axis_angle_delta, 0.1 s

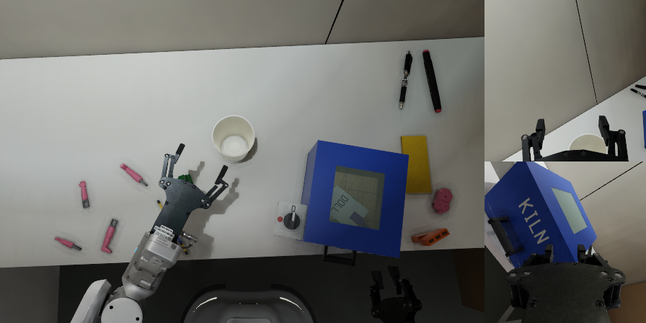R 375 -246 139, 95 13 -29, 32 -50 81, 32. L 562 86 253, 90 -43 5, -41 -89 -20, 70. Camera 444 10 866, 19 1 -98, 1 -100 -1

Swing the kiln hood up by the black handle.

right position: -0.3 3.0 -5.2; rotation: -0.81 -0.12 0.58 15.5; gripper: 3.0
